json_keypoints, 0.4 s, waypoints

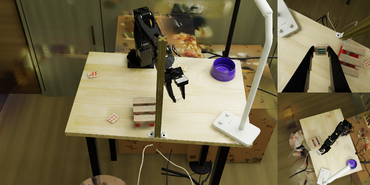R 247 123 96, 72 37 -58, 41 -91 -8, 23. Camera 1051 28 991, -67 -2 -74, -3 100 -1
{"arm": {"points": [160.7, 77.7, 165.8, 238.5, 142.2, 97.5, 256.2, 102.9, 94.3]}}

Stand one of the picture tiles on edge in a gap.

{"arm": {"points": [154.1, 34.2, 130.9, 258.5, 83.9, 93.5, 268.5, 47.3, 92.1]}}
